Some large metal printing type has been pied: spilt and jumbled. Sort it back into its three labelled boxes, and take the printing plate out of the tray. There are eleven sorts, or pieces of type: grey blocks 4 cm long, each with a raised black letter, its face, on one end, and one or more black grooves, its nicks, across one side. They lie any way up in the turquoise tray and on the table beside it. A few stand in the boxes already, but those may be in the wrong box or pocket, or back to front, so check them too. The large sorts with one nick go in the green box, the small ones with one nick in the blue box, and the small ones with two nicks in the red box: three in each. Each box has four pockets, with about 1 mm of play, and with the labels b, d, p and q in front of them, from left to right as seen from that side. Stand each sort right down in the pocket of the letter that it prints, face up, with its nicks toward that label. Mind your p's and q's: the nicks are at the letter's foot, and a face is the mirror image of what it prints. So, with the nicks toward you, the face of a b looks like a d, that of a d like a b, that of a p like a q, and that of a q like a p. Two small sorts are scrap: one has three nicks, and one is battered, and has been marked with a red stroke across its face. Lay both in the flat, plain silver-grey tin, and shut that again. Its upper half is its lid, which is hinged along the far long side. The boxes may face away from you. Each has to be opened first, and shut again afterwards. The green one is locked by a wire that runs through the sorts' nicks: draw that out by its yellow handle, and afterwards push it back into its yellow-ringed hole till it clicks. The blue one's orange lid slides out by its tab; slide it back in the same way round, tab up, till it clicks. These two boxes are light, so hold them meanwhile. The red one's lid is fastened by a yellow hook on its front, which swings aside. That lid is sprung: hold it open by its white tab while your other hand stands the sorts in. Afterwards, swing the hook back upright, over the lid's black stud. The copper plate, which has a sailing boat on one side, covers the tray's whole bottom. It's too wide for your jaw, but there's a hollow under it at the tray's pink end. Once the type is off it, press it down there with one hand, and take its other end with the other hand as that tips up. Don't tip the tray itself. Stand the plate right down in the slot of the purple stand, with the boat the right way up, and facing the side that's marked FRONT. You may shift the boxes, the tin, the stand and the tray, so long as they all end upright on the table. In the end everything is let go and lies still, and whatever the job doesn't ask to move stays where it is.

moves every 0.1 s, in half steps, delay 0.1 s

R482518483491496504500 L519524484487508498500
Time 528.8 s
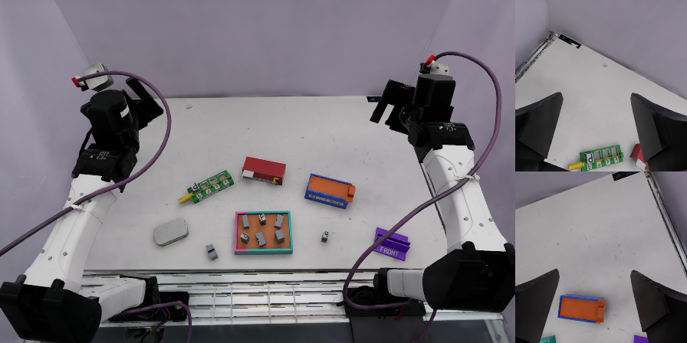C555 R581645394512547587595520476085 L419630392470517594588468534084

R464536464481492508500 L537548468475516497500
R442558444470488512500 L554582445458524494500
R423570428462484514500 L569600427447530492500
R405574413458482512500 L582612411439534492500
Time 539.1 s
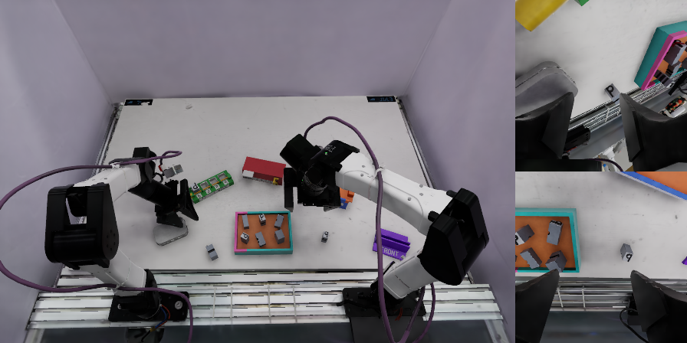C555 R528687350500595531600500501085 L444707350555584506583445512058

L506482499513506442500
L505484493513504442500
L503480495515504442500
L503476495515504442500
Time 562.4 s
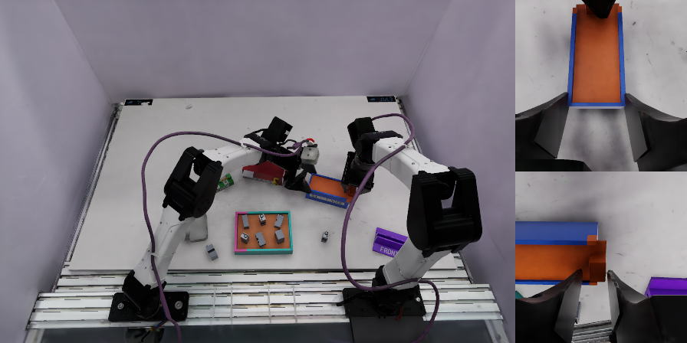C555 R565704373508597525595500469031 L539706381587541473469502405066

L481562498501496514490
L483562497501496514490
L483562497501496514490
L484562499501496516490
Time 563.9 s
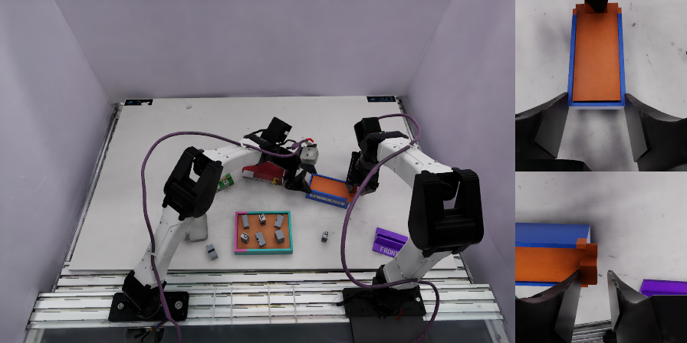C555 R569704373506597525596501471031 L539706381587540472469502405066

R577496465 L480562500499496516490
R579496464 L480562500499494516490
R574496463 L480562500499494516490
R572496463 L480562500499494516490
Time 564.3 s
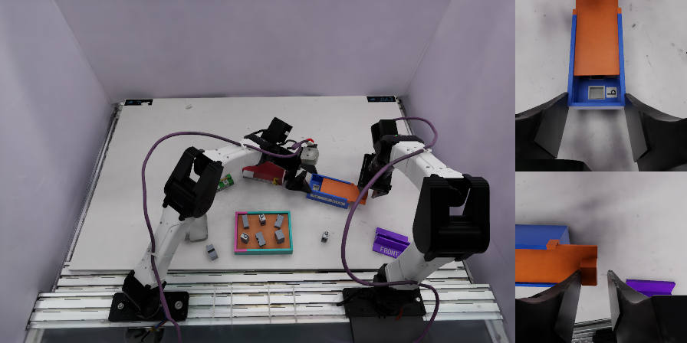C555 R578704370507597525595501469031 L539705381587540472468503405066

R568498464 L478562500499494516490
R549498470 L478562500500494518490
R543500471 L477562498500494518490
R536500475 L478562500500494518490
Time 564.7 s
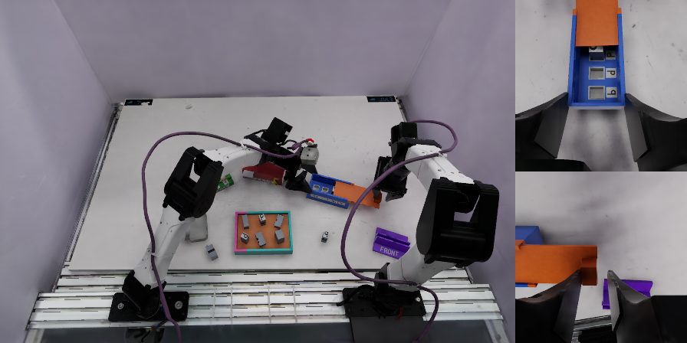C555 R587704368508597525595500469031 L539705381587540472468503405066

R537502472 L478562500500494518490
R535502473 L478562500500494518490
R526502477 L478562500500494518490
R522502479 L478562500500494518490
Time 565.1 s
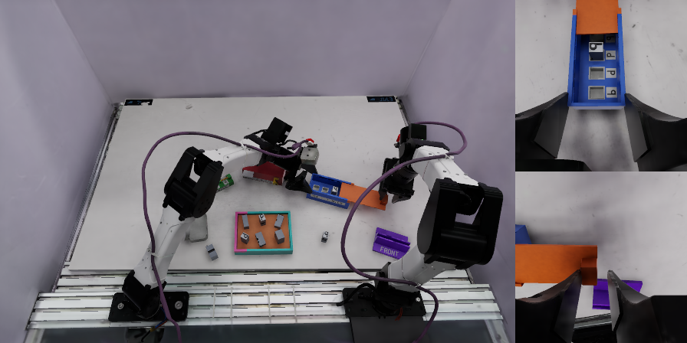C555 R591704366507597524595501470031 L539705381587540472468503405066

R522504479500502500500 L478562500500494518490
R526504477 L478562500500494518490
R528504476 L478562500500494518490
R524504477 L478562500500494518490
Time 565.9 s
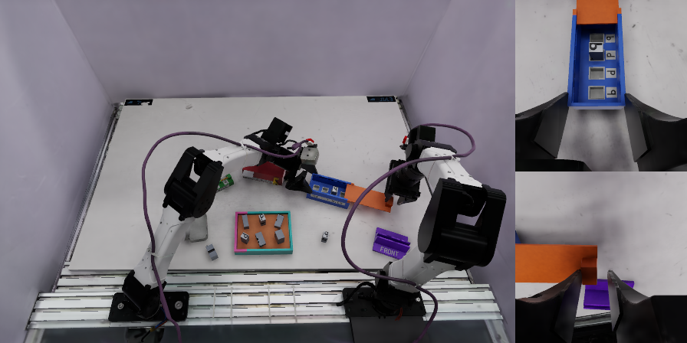C555 R594704365507597524595501470031 L539705381587540472468503405066

R511502484 L478562500500494518490
R509502486 L478562500500494518490
R506498491 L478562500500494518490
L478562500500494518490
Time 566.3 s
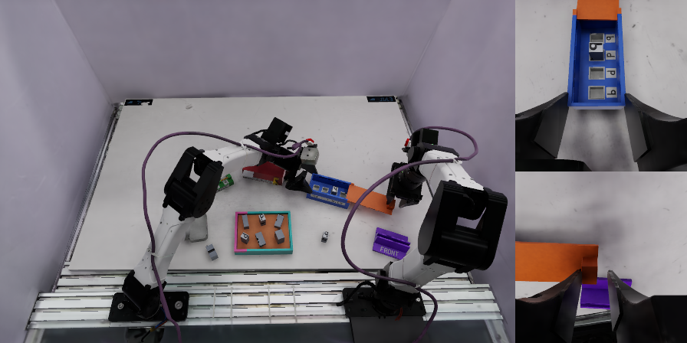C555 R595705363507597524595501469031 L539705381587540472468503405066

L478562500500494518490
L478562500500494518490
L478562500500494518490
L478562500500494518490
R492502500 L484540499500496512490
R483502497496502501500 L490520500500498508490
R485488495 L493510497499498506490
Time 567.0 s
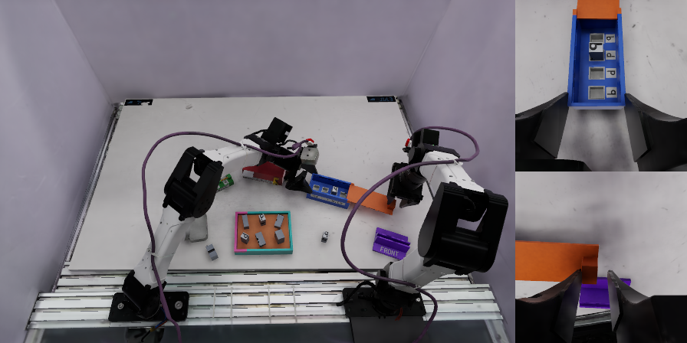C555 R595704363507597525595501470031 L539705381587540472468503405066

R484474493494500501500 L495502497499500504490
R494452491496502501500 L498494498500500502490
R503432495500504500500 L502484500
R505430507 L500484500
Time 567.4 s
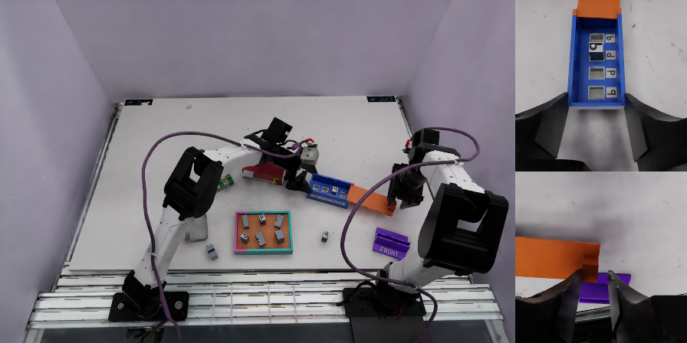C555 R595703361507597523595500469031 L539705381587540472468503405066

R502438512504500499500 L500484500
R498462509 L500484500502500500519
R493478503 L500484500502500500519
R493486503 L500484500502500500518
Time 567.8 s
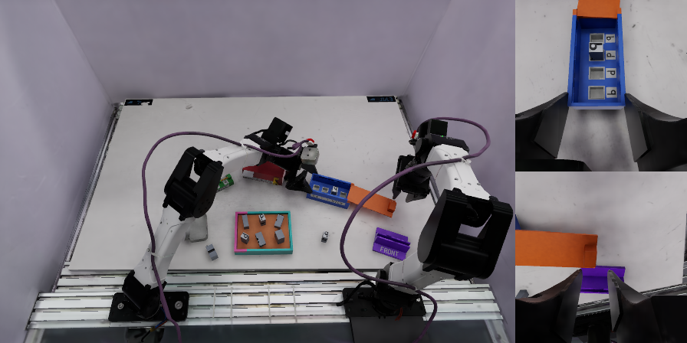C555 R597696363509596525595499469031 L539705381587540472468503405074

R493486505 L500484500
R493486507 L500484498
R494486509 L500484498
R494488509 L502484500
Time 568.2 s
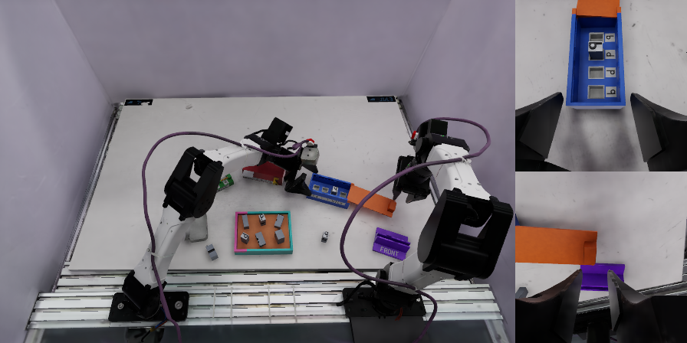C555 R596695362509597524595499469031 L539706381587540472469502405084

R493494507 L502484502
R492500502 L500484502
R494504499 L500484500502502498500
R496504501 L498486498500502500500
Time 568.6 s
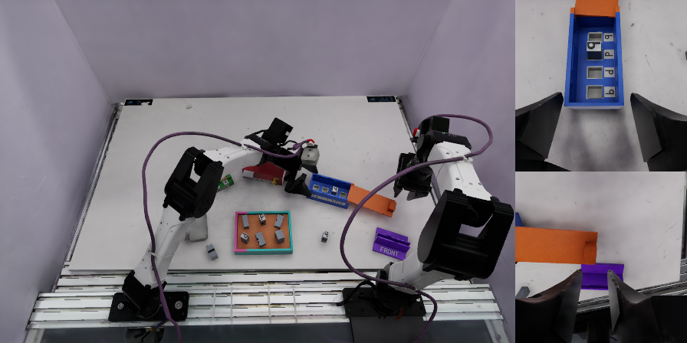C555 R597693363509597525595499469031 L539706381587541472468501405084

R496504503 L487476498498500502500
R498504502 L478466500497498507500
R498504502 L449446512499490515500
L425418525501480524500
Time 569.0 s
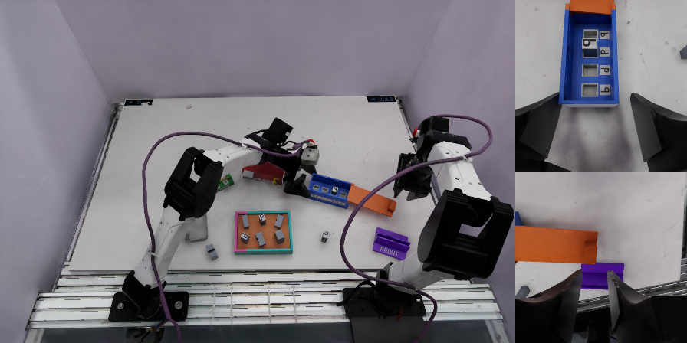C555 R596693363508597524595499469031 L538706379585543470468497405084

L380416521498466541500
L343424521495452556500
L317446513493444569500
L303474504487440578500
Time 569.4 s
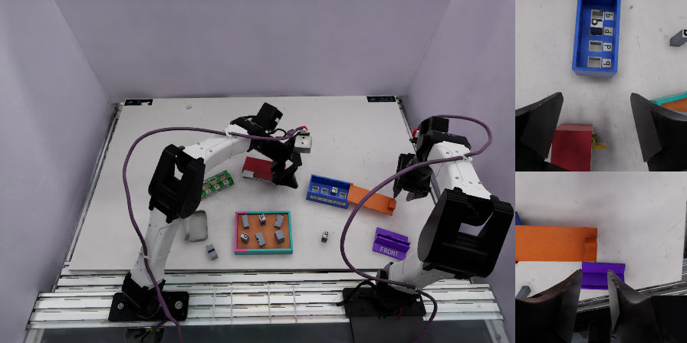C555 R596694363508597524595500469031 L524694383580557483483494402084

L300508498482438585494
L297528495478438588494
L295538495478438588495
L296534497482440587500
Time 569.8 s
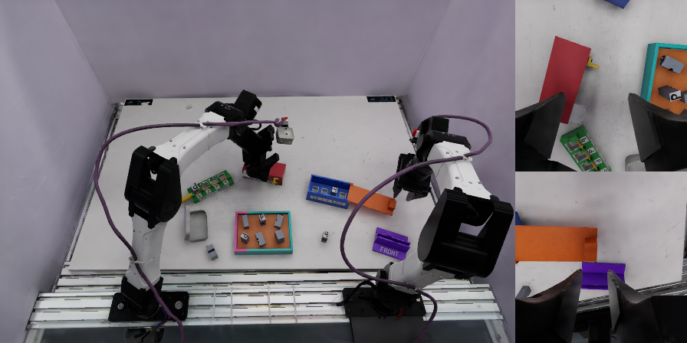C555 R596694363508597524595500469031 L498692385558582499513489401078

L300536496486444584500
L305540495486450582500
L333534500491456569500
L356532504493462558500
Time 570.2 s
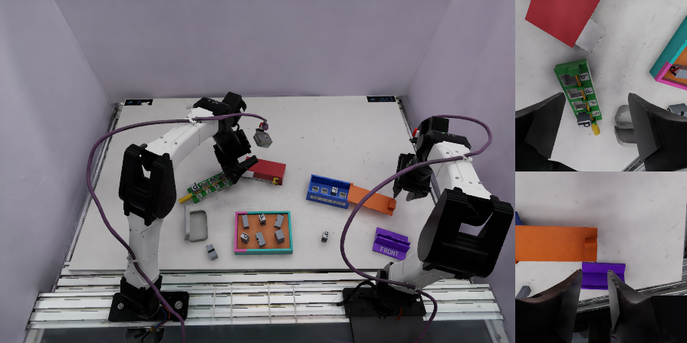C555 R596694363508597524595500469031 L472697386523597503539494408078

L397542496492474542500
L430552487488482531500
L455552480486488521500
L470544483487492515500
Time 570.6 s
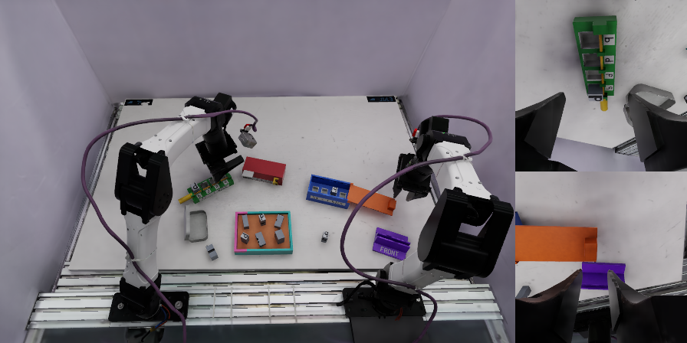C555 R596694363508597524595500469031 L459698387506600505550502413078

L477538486488492511500
L479534488489492508500
L481534487489494508500
L481532487489494508500
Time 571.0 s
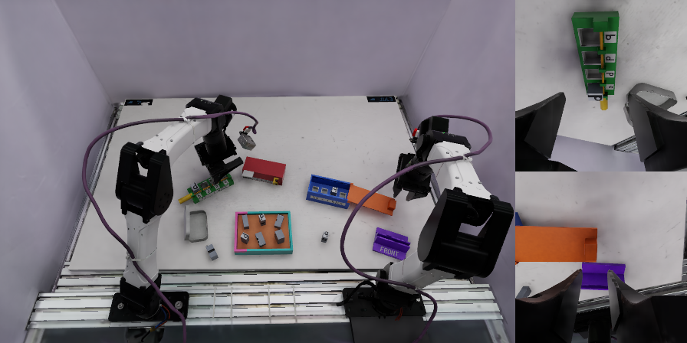C555 R596694363508597524595500469031 L458700386503600504550502414078

L484530489491494506500
L486520492495496505500
L493506497
L500498502
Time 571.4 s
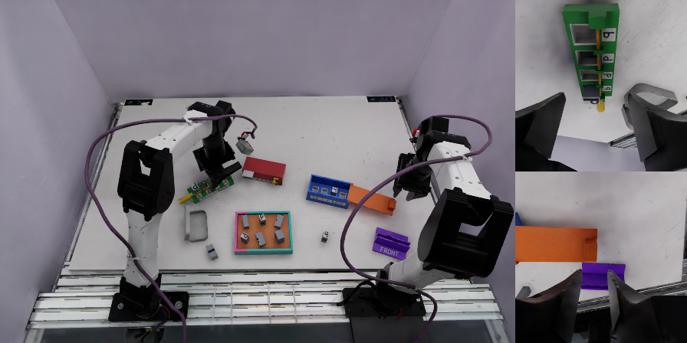C555 R596694363508597524595500469031 L456704384500600499552499415078

L503494504
L505496503
L505496503
L505496503
L504496501
L502496502
L502496502
L500496502
L500496500
L500496500
L500496500
L500496500
L500496500
L500496500
L500496500
L501504506502500498500
L504514511504500497500
L504528511
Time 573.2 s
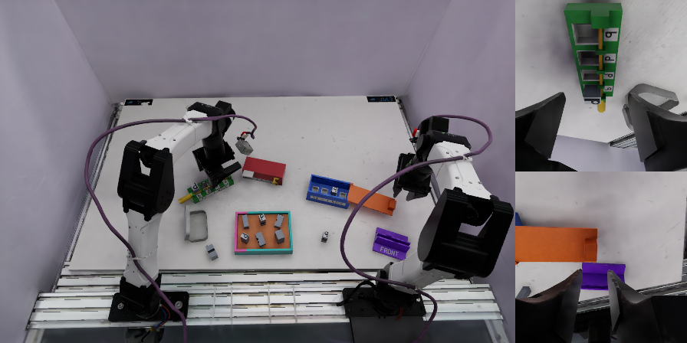C555 R596694363508597524595500469031 L456704385500600500553500415078

L504542509
L501556504
L500562502
L498562498496500501500
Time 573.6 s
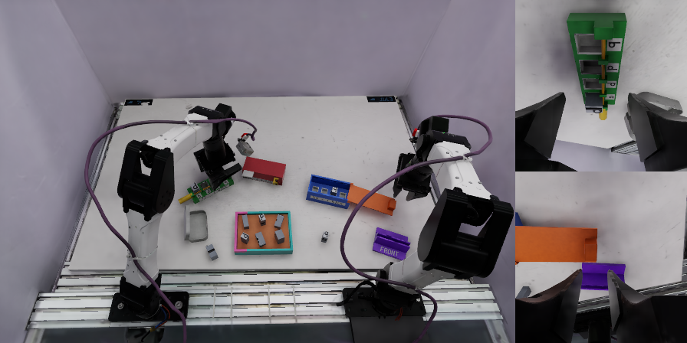C555 R596694363508597524595500469031 L456708386501600502553501415078

L497560496
L498548498
L498540498494500503500
L498532498494500503500
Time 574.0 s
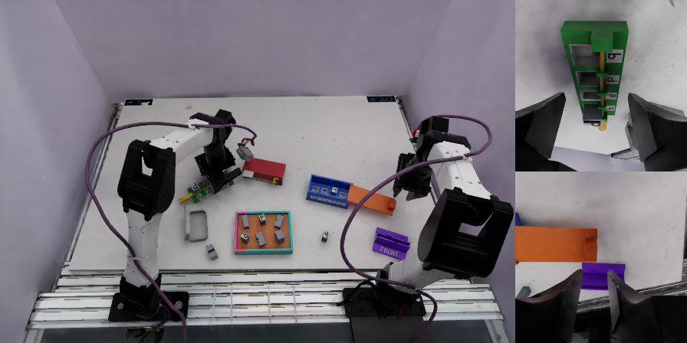C555 R596694363508597524595500469031 L456713386501600503553502415078

L498528498494500503500
L498524498494500501500
L497524496494500501500
L497522496494500501500
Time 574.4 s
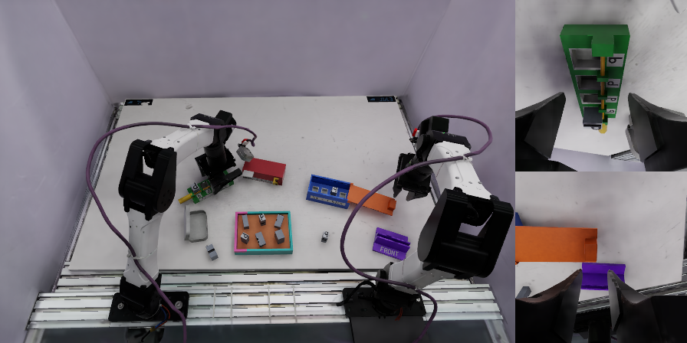C555 R596694363508597524595500469031 L456714386501600502553501415078

L498514498
L498504500
hold
hold
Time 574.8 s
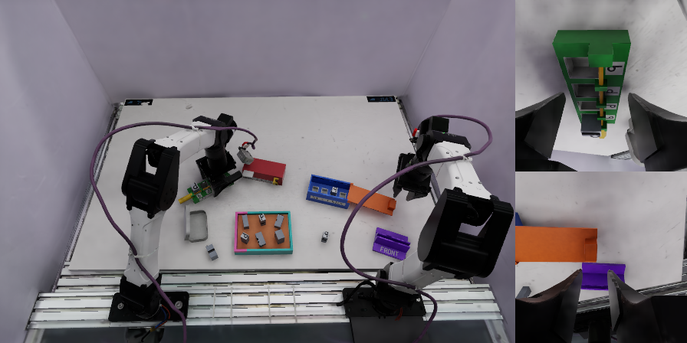C555 R596694363508597524595500469031 L456717385500600500553500415078

hold
L500498500500500500460
L502498500500500500460
L502498500500502500460
L502498500500500500460
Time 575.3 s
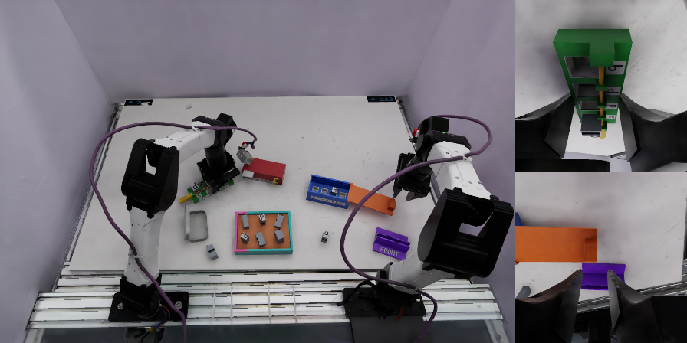C555 R596694363508597524595500469031 L456717385500600500553500415054

L502498502500502500460
L502498502500500500460
hold
L503498504
L500498500500504500490
L498498498498508500490
L504478499502530500490
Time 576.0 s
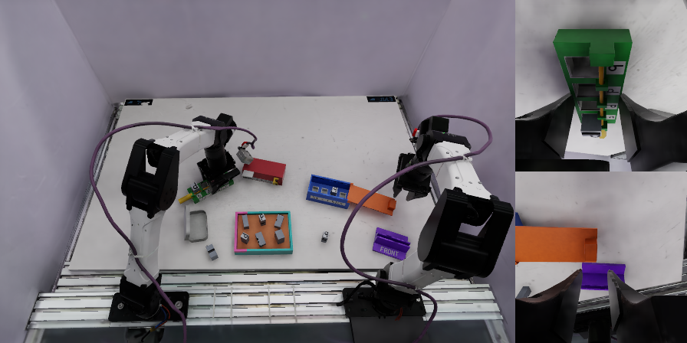C555 R596694363508597524595500469031 L456717385500600500553500415054

L513460502504552499490
L509454492504580499490
L502446481504600499490
L500448469506602499490
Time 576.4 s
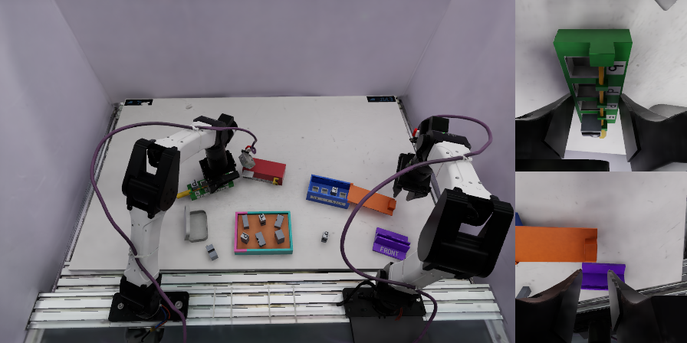C555 R596694363508597524595500469031 L456716386500600499533500406054

L499452462506598499490
L499478472506570499490
L501504484504546497490
L503514493504524497490
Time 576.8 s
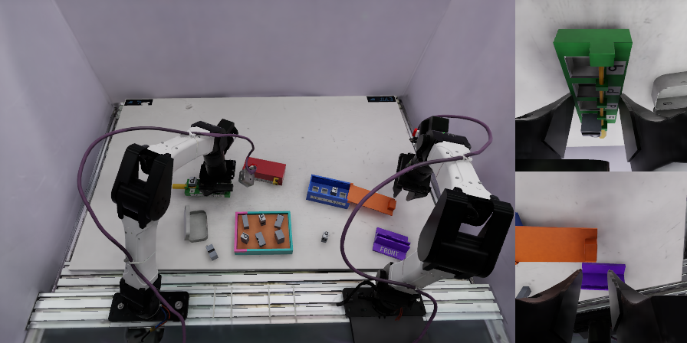C555 R596694363508597524595500469031 L455713381499600499493499400054

L502512498504514497490
L502508498504508497490
L501510494
L500508490
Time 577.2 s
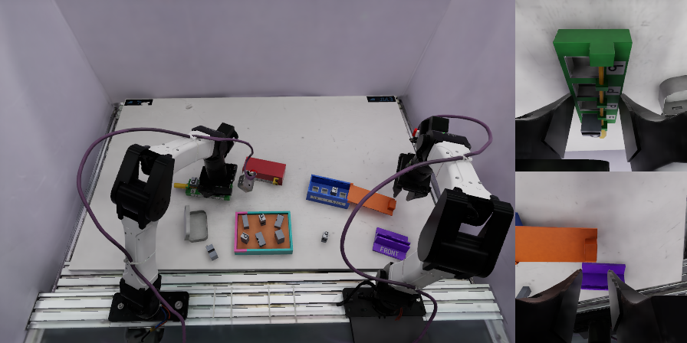C555 R596694363508597524595500469031 L455716381500600500486500401054

L500504490
L500498492
L500498490
L500498490
L500498490
L500498490
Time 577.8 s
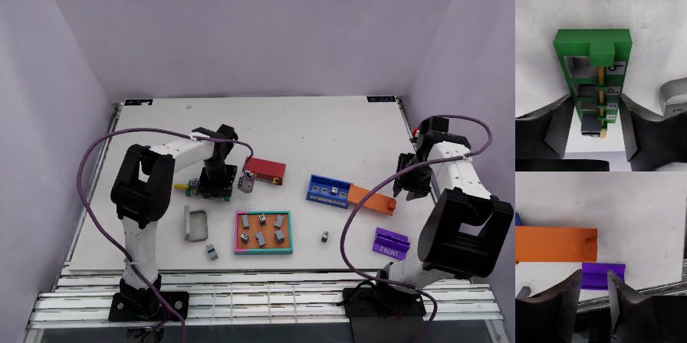C555 R596694363508597524595500469031 L455717381500600500486500401054

L500498490
L500498492
L501498494
L499498494
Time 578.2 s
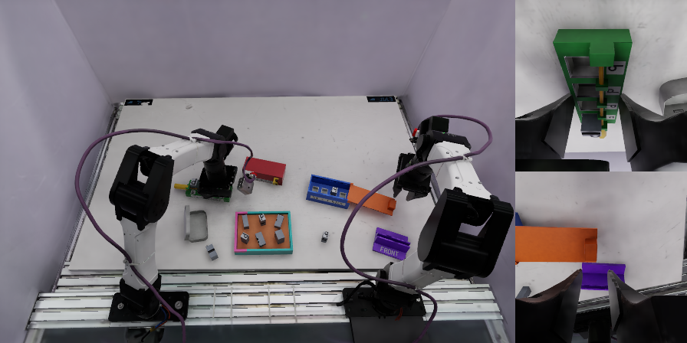C555 R596694363508597524595500469031 L455717380500600501484501401054

L499500494
L499498496
L499498496
L499498496
L499498496
L499500496
L499498496
hold
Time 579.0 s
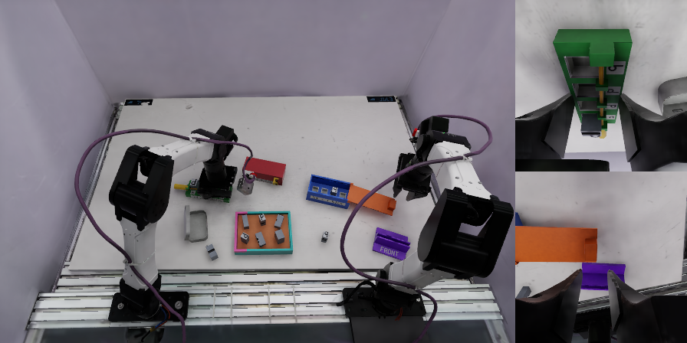C555 R596694363508597524595500469031 L455717380500600501484501401054

hold
hold
hold
R492484502500498500500 L502498502500498500525
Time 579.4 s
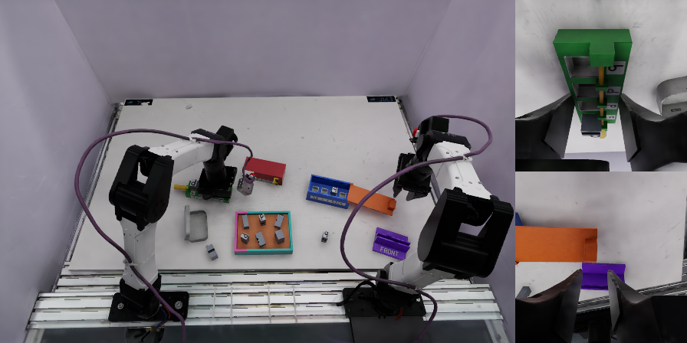C555 R596694363508597524595500469031 L455717380500600500484500401054

R485468505502496502500 L502498502500498500525
R453468507504484501505 L502498502500498500524
R422474509507472503505 L501498506
R376484512509454504511 L499498504502500502500
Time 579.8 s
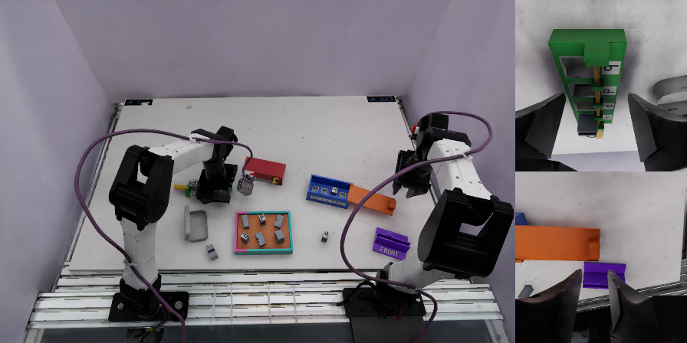C555 R594692364507596526596500472033 L455717378500600498485498401078

R348484515515444505508 L498498500500502502500
R329492513516436507513 L497474496500496502500
R323504512514434508509 L497452494500488502500
R324502516516432509514 L490428502502462502500
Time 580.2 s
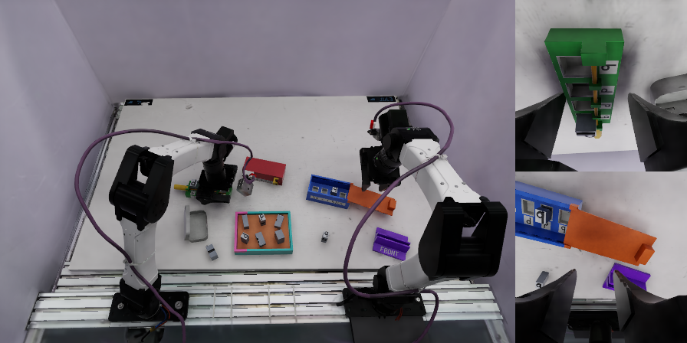C555 R571690367497595531600502504047 L454716377500600497486497401078

R325496522520432510509 L484410513508436500500
R325504520516432511513 L478430514506402501500
R325508522516430511508 L473458507502378502500
R322502527516428511513 L464480503500358502500
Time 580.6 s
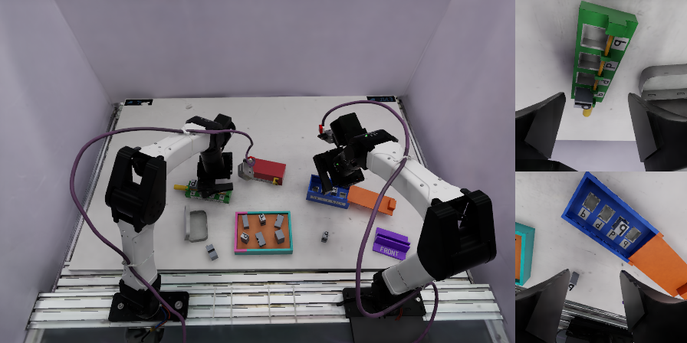C555 R545691368482593532592504538062 L454706379501600500515500401078

R318494529519426515509 L464492503498348500500
R316490530520424517507 L465502507498344500480
R316490528520424517500 L466508513498342500480
R317492524518422517500 L468514512498340500465
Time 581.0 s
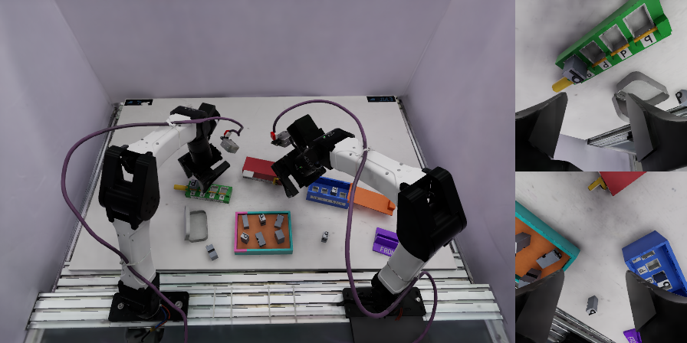C555 R518694370468591527572506569073 L448701379502600502575500434066

R318492517518422517500 L470516512498340500479
R316490520518424519500 L469518516498338500477
R315488522518426521500 L467518521498338500491
R330502525518438521500 L463518521498338500493
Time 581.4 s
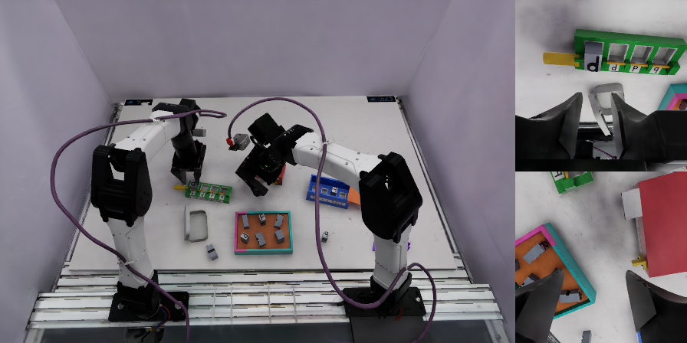C555 R492695374454587518543504590073 L443701380501600502600499503034

R347518522516448519500 L461518518498338500500
R399552503509464513500 L458516516500342500500
R434572497503476507500 L457508519502346502500
R460562494503484506500 L460500522509366502500
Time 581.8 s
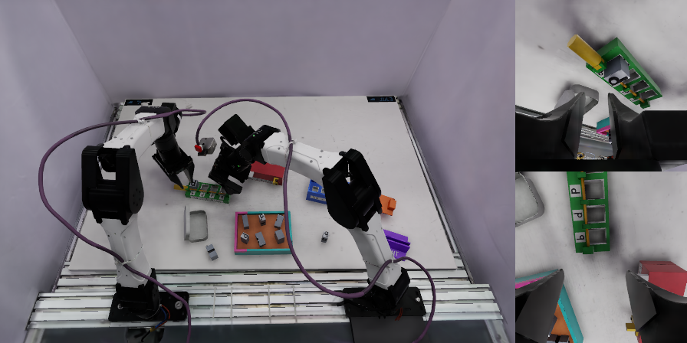C555 R472701377446583511522501597073 L437704379501600497570502571030

R470548494503490506500 L462498526511384504500
R476530492501490506500 L473514518509420504500
R480518490501492506500 L480530510505448503500
R484510489501492504500 L485530509503472504500
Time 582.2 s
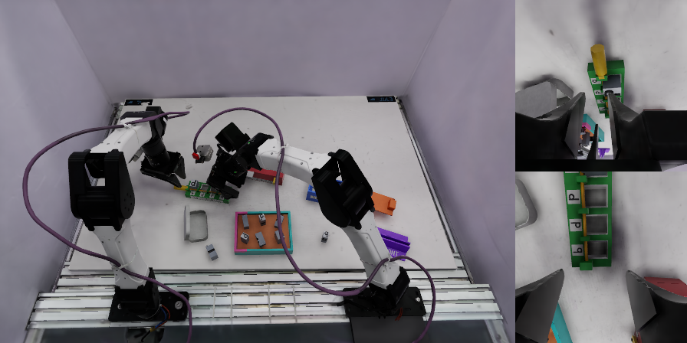C555 R469707378445583511520500598073 L432704380501600499525501597030

R486508489501494504500 L488522511503484504500
R487508486498494502500 L489512516505492505500
R489508486498494502500 L488510513505496505500
R491508485498494502500 L488510511503498506500
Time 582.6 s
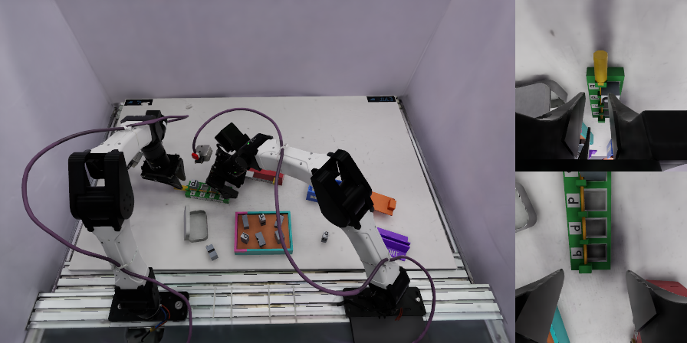C555 R468707378444582511519500598073 L432706380501600499516501599030

R494508489 L487510509
R499506496 L489510506
L491510504
L492508500
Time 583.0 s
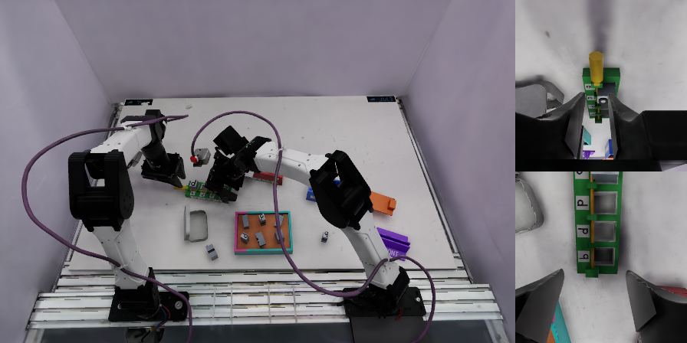C555 R467708376444582509517501599073 L432706382501600501516499599030

L492508500
L493506497
L495506497
L499506496
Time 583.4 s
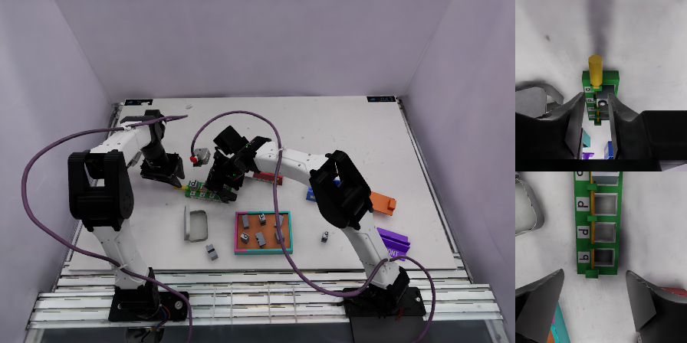C555 R467708376443582509516501599073 L431706382500600501515499599030

L500506498
L502504498
L502504500
L502504500
hold
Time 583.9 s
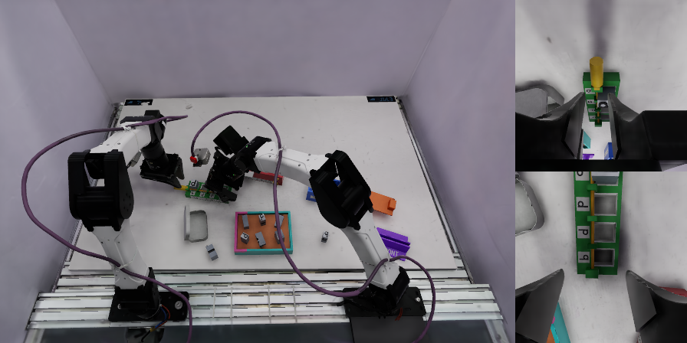C555 R467708376443582509516501599073 L431707382499600501515499599030

hold
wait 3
R496506503 L501506504502502500500
R491514508502502502500 L502516508504502499500
R489524508 L501528506
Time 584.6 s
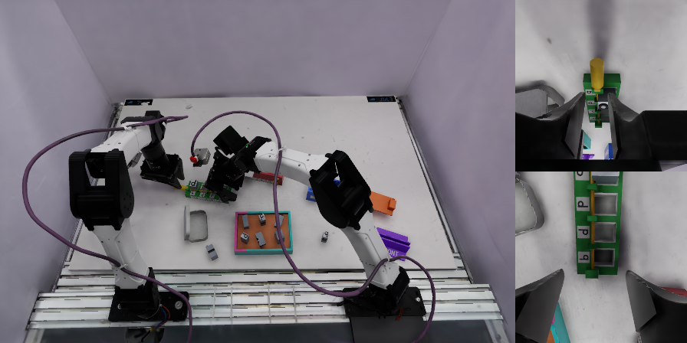C555 R467709376443582509516501599073 L431707382499600500515500599030

R487530509 L502538502
R491528508 L502538498500502498500
R493526505500502500500 L502532498
R493516505 L502520502
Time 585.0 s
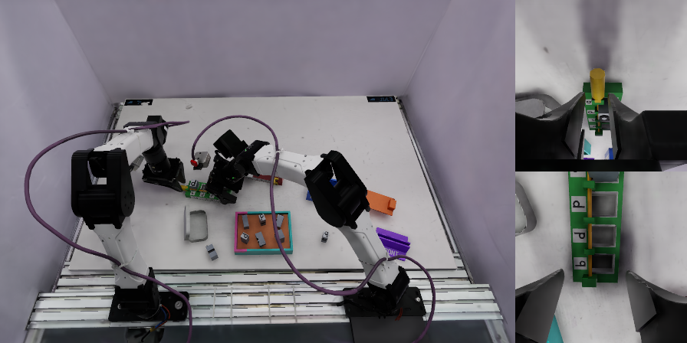C555 R466713377444582508516501599073 L431712381499600500515500599030

R493506505 L502510502
R493496505 L501504504
R491488508505502503500
R491486508505502503500
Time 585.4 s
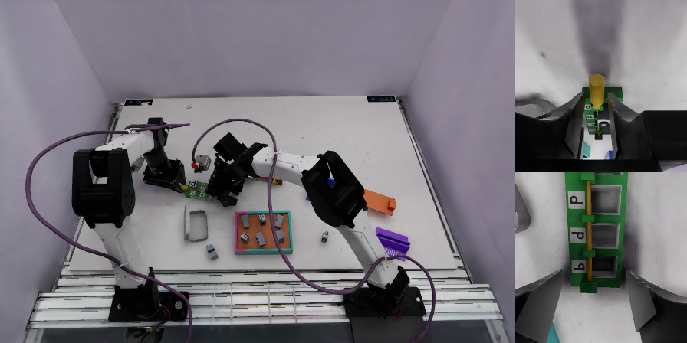C555 R467717376445583507516502599073 L431714382499600501515499599030

R491486506
R493488505
R493488505
R495488505503502504460 L502500498498500498480
